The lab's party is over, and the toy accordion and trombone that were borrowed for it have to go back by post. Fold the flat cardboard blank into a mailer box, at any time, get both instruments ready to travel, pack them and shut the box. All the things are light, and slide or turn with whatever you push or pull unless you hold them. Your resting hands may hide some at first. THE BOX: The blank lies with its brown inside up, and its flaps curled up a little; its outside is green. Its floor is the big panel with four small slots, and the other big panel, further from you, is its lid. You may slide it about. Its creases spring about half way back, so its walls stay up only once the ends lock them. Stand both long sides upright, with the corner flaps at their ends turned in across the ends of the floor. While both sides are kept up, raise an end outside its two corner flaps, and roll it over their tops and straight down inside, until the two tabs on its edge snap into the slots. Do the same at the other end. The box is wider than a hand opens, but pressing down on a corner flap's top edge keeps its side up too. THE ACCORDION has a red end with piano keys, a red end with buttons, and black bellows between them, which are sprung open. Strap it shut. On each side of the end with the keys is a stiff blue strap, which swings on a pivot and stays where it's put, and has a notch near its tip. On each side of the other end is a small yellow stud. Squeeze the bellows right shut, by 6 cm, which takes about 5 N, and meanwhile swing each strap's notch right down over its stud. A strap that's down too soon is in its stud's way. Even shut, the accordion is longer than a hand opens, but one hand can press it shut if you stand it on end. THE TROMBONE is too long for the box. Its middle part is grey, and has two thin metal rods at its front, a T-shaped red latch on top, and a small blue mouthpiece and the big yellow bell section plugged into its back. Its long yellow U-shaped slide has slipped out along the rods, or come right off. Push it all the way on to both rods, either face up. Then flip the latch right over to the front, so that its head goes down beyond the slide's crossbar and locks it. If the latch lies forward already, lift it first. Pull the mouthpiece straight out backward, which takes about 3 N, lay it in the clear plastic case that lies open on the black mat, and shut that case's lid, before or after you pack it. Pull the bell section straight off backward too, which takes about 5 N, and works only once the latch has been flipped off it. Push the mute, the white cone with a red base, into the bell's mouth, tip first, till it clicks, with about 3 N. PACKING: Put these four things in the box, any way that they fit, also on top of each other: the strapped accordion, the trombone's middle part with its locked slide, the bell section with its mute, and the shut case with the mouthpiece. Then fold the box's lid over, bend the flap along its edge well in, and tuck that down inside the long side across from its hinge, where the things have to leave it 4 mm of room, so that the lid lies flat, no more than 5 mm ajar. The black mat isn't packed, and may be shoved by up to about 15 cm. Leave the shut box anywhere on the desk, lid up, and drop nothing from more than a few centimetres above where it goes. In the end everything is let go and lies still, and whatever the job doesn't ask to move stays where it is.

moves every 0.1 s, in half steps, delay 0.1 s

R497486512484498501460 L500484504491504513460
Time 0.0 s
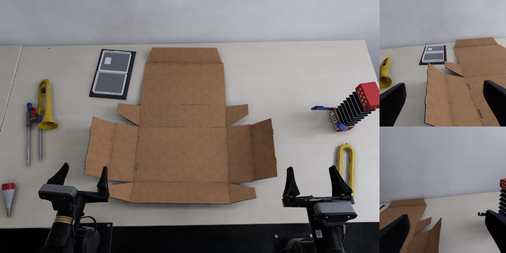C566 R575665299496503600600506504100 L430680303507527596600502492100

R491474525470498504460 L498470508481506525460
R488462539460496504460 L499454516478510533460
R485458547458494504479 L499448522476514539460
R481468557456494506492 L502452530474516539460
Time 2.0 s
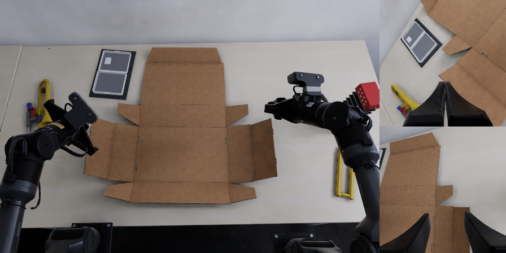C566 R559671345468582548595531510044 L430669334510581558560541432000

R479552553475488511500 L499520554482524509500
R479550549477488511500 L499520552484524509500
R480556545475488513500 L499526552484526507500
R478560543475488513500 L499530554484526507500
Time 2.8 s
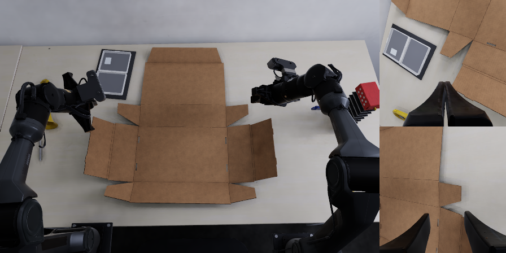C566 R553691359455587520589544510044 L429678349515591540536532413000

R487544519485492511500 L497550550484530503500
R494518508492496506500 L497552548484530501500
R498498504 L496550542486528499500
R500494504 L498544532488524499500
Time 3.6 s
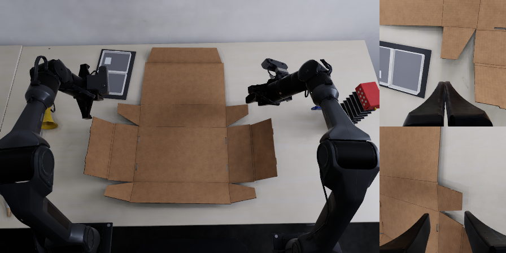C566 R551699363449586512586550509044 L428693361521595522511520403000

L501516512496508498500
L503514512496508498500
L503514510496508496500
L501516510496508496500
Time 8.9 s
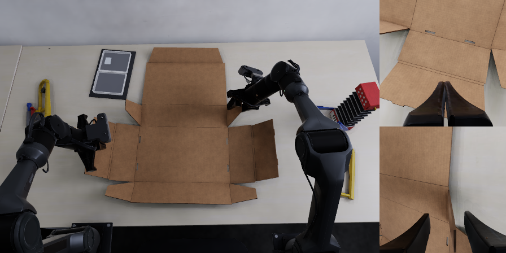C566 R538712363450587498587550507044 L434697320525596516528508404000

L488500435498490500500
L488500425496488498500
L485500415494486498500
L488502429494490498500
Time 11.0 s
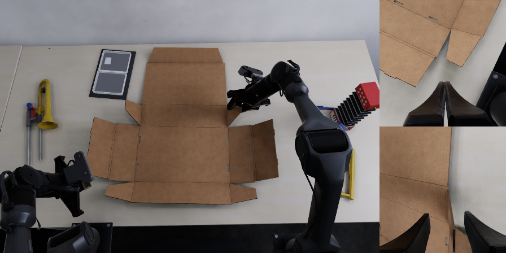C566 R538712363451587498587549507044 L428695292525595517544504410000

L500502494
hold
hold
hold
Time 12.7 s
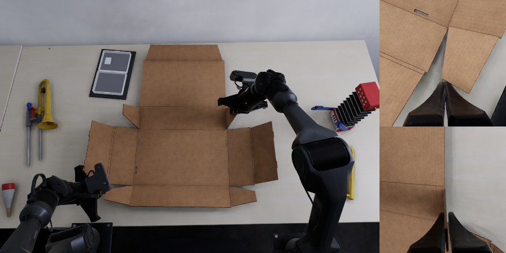C566 R535709358473595512596526508002 L434715291524596516542505409000

R488486493537514472498 L535470522
R493488490541510490498 L533464526
R499488488544502504498 L537462524
R501490488547496513498 L539466522
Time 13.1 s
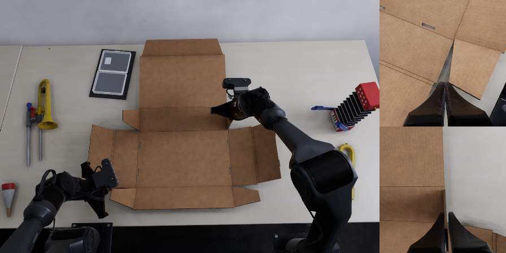C566 R534707355487594532599511508002 L439711293524596515543504410000

R499492486547494515498 L541470520
R501492486547492515498 L535466518
R499494486547490515498 L529460516
R499496486547490513498 L505442518504502500500
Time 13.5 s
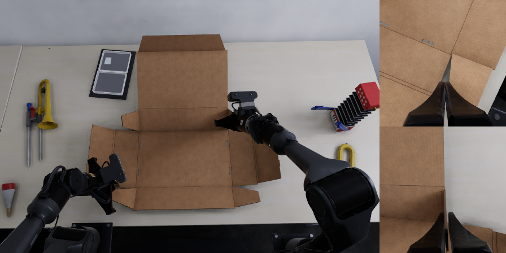C566 R535706351479582553598515516002 L445707294524596515543503410000

R499496484547490511498 L485426517502506502500
R500496492535494508498 L483440515502506502500
R501498490534494506498 L485464525502520504500
R501500486538492508498 L490486539502532508500
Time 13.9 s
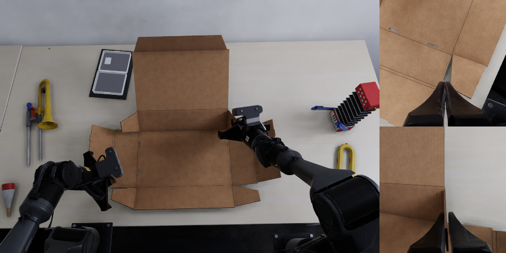C566 R536706347471567569596516525002 L444697296524596513540503408000

R503502480544490508498 L491494555503542510500
R501504480546490507498 L491500559501546512500
R501506478546490505498 L489502559501546512500
R501506478548490503498 L491504557501546512500
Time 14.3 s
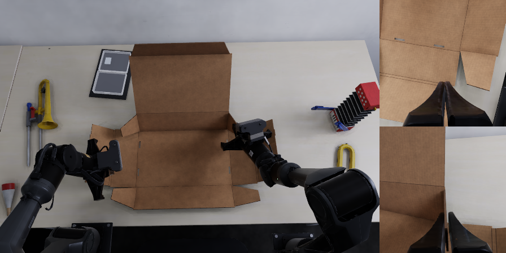C566 R537707344466550580594513532002 L442697303522597509519505402000

R499504484532494502498 L491502557501548512500
R498500494518496501498 L491504557501548512500
R498500498508498500498 L491504557499548512500
L491504557499548514500
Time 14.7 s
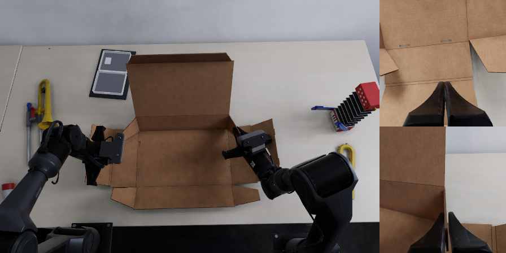C566 R537708342463537585593508537002 L440698311517599503493504400000

L496502538501532510500
L498504534500530508500
L500504534498530508500
L500504536498530508500
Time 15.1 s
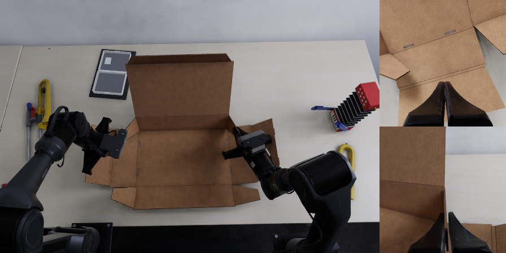C566 R537708342462536586592508537002 L438699318511599500472503404000

L501502526500522504500
L501502522500518504500
L501502522498518504500
L501502526498518504500
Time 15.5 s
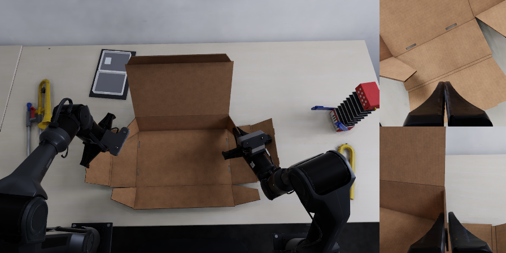C566 R537708342462535586592508537002 L438699321509600498463502407000

L501502526500520506500
L501502524500520506500
L503502522500516504500
L503502516500510502500
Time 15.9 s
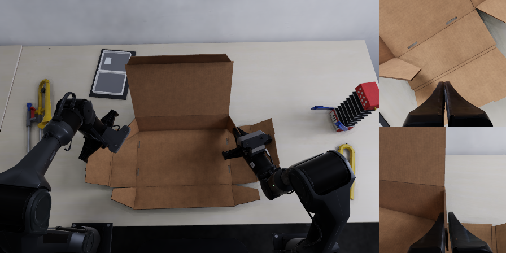C566 R537708342462535586592508538002 L437699324506600497454500411000

L505502512500506502500
L504502508
L504502508
L504502508
L504500508
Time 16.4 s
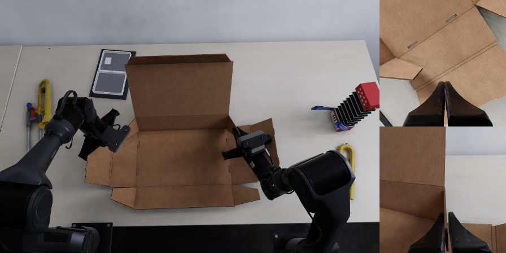C566 R537708342462535586592508538002 L437700325505600497452500412000

L504500506
L504500504
hold
hold
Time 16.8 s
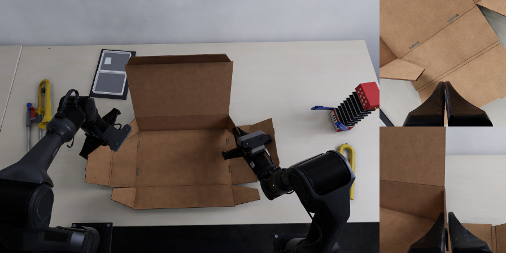C566 R537708342462535586592508538002 L438700325505600497451500413000

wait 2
L502530498500504500500
L506558494500506500500
L506572492500508500500
L504558496502506500500
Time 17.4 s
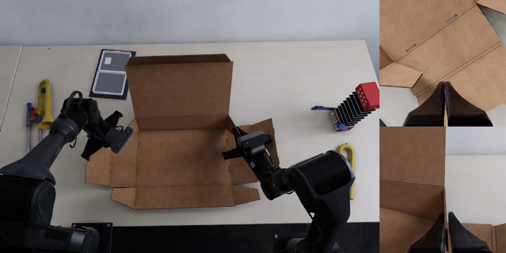C566 R537708342462535586592508538002 L438705325504600496449498414000

L504548498
L504544496502504498500
L504540496
L504536496
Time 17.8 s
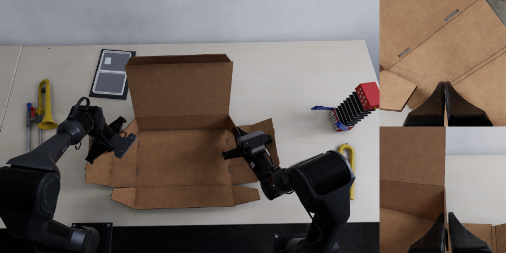C566 R537708342462535586592508538002 L438712324504600496446499416000

L504530498
L504528498
L504520496
L504518496
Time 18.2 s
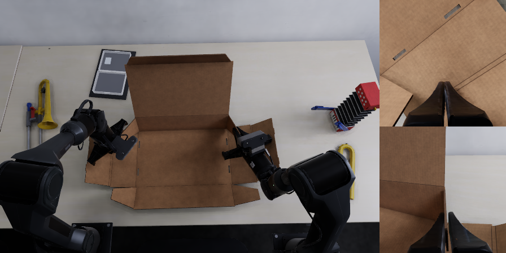C566 R537708342462535586592508538002 L438717325504600497446499416000

L504520496
L504522496
L504522494
L504516494
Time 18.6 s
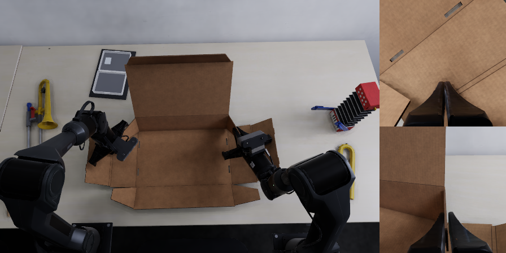C566 R537708342462535586592508538002 L438719325504600497446499416000

L504512494
L504508494
L504506494
L504506494
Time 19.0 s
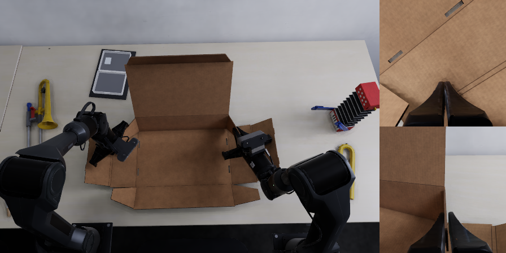C566 R537708342462535586592508538002 L438720325504600497446499416000

L504506494
L502506496
L502504496
L502504496
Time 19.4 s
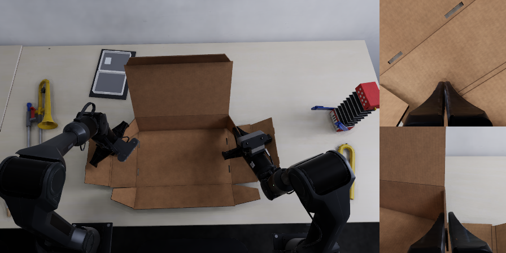C566 R536707342462534586592507538002 L439720324504600497446500416000

L500504496
L500504496
L500504496
R500502500498500502540 L503504490
R500502500498500502540 L507504484
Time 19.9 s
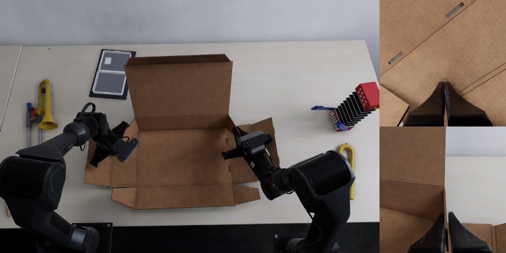C566 R536707342462534586592506538014 L439720324504600497446500416000

R500500500498500502529 L511504479498502500500
R500500500498500502509 L513504479
L513506481500506500500
L511506483
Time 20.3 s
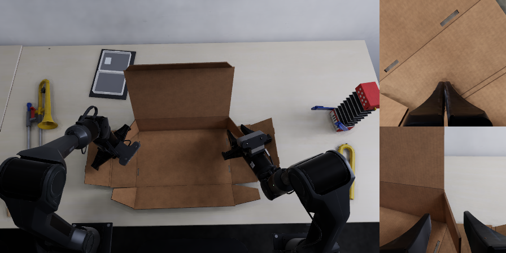C566 R536707342462535586592506539042 L440721322504600496445500417000

R504472492 L507504490
R507444484 L504500494
R511426477
R509454481494502498500
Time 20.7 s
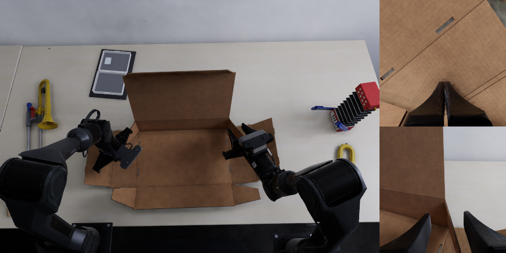C566 R536701340461533586592507539042 L441722320504600496444500417000

R503488488479500489500
R499510490465498482500
R498518492457498476500
R495518490457496474500
